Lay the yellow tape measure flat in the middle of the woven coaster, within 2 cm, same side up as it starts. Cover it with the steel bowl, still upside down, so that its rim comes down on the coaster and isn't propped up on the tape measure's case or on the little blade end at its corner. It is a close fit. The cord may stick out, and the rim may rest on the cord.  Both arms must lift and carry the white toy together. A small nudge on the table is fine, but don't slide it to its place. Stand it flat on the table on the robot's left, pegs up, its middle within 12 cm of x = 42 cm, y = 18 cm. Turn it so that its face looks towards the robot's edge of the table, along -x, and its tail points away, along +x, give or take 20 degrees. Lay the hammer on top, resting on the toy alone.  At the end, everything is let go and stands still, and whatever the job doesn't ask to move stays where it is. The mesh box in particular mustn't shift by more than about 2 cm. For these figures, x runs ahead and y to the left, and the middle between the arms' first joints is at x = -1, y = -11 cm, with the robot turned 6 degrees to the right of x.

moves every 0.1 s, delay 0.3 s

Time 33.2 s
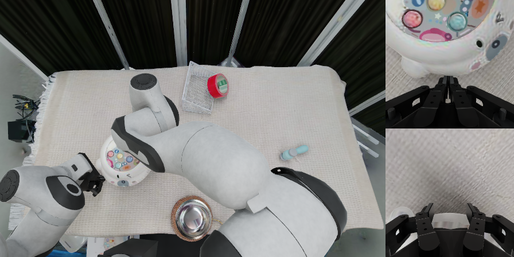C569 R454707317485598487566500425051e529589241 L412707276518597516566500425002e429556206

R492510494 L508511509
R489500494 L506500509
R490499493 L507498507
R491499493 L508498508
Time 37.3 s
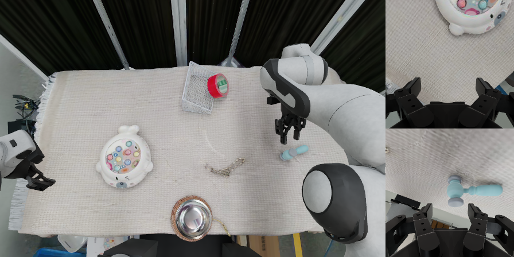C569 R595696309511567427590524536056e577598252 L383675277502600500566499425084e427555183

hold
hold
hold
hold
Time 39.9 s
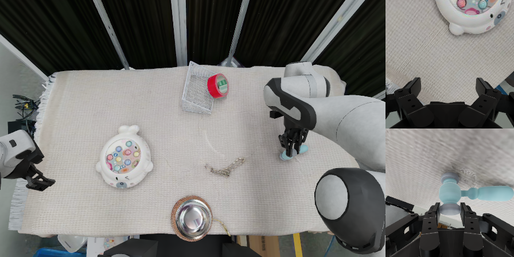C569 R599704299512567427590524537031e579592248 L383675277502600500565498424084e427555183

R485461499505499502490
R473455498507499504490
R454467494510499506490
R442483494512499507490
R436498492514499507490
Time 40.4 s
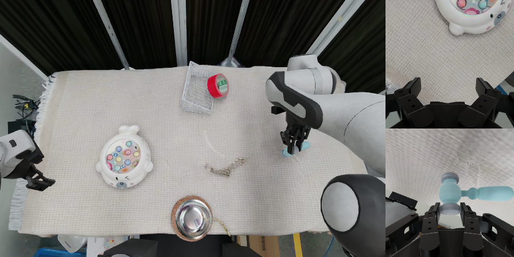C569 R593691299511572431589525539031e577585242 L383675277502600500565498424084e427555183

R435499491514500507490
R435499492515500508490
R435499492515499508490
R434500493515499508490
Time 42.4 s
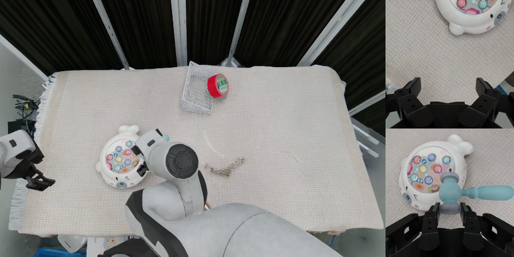C569 R457685289459588526571513569031e543562212 L383675277502600500565499424084e427555183

R479498505506500502490
R462509498509500505490
R458518497511500506490
R472524502509500504490
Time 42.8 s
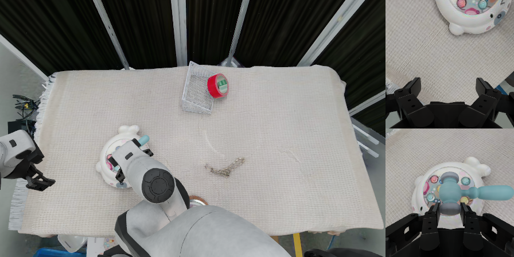C569 R442686288454581535570509571031e531568215 L383675277502600500565499424084e427555183

R489524501504500501490
R505507508
R502498504
R498497498
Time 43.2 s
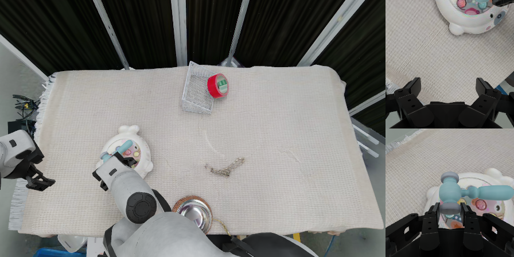C569 R430695286450575543569506572031e518575217 L383675277502600500565499424084e427555183

R500498500
R502498502
R501498501
hold
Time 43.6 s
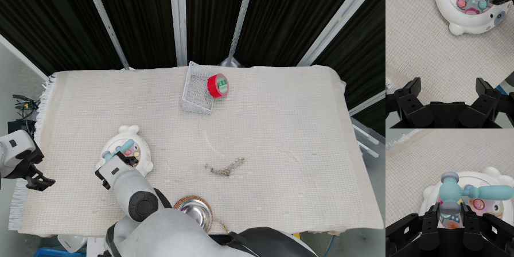C569 R430695287450575543569505572031e518576218 L383675277502600500565499424084e427555183

hold
hold
hold
hold
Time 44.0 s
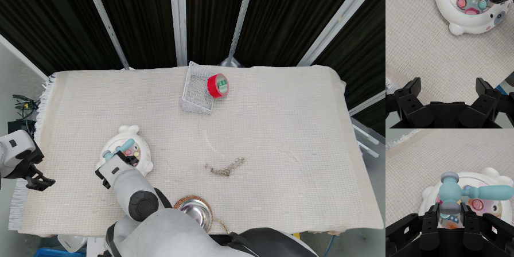C569 R431695287450575543569505572031e517576218 L383675277502600500565499424084e427555183

hold
R501510500
R501520501
R500522501
R498515502
R497504501500500501529
R498501501500500501529
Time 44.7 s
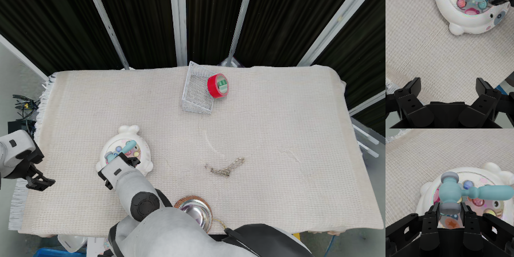C569 R432701287450575544570504572031e516578220 L383675277502600500565499424084e427555183

R499501500500500501529
R499501500500500501521
R499501500500500501512
hold
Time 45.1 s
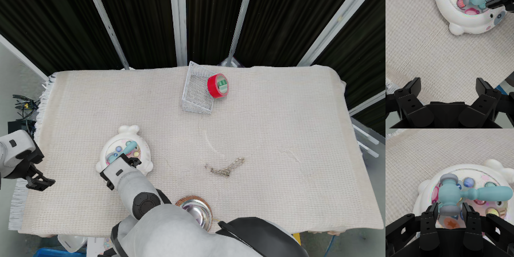C569 R431702288450575544570505572048e514581221 L383675277502600500565499424084e427555183

hold
hold
hold
hold
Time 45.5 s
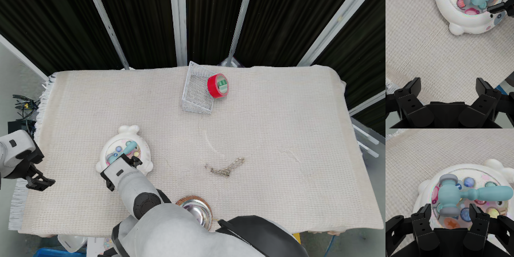C569 R431702288450574544570505572060e515580221 L383675277502600500565499424084e427555183

hold
R504492497499500498500
R508485493497500497500
R515473488495500494500
R519467485494500493500
R525463488493500491510
R528462491492500490510
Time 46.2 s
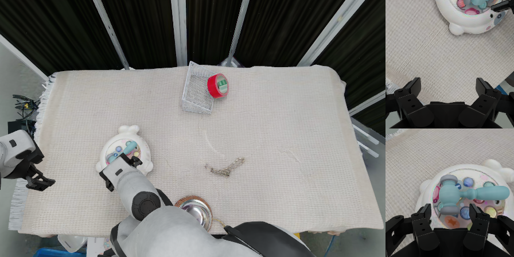C569 R434697286452578541570505572060e519575216 L383675277502600500565499424084e427555183

R530461495492500490518
R529461494491500490510
R524470495493500492513
R519477497495500493505
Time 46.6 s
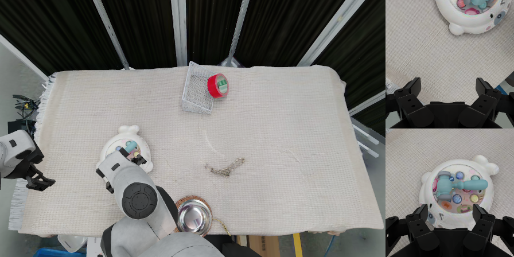C569 R444681282463587532570504572072e531563203 L383675277502600500565499424084e427555183

R507491498498500497500
R501499498
hold
hold
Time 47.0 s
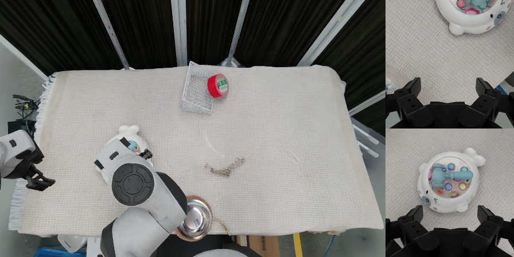C569 R452671281471592525570502571084e541558197 L383675277502600500565499424084e427555183

hold
hold
hold
hold
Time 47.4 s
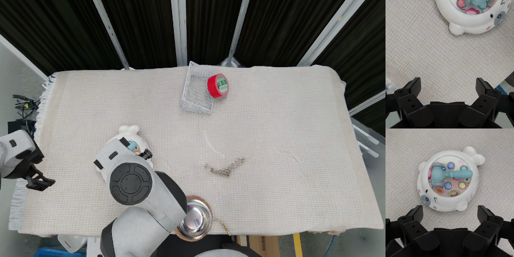C569 R451672281471592526570502571084e541558197 L383675277502600500565499424084e427555183

hold
hold
hold
hold
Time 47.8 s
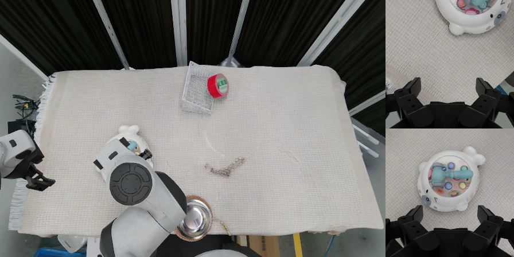C569 R451672281471592525570503571084e541558197 L383675277502600500565499424084e427555183

hold
hold
hold
hold
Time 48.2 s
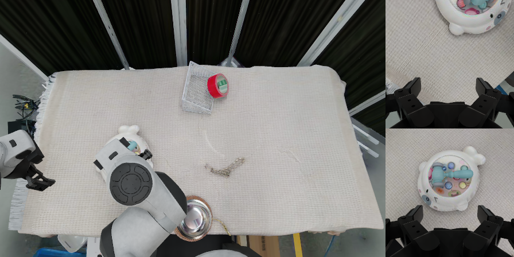C569 R451672281471592525570503571084e541558197 L383675277502600500565499424084e427555183

hold
hold
hold
hold
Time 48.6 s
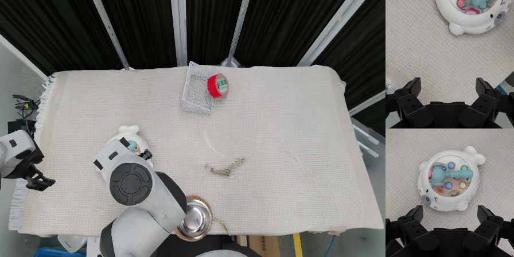C569 R451672281471592525570503571084e541558197 L383675277502600500565499424084e427555183

done
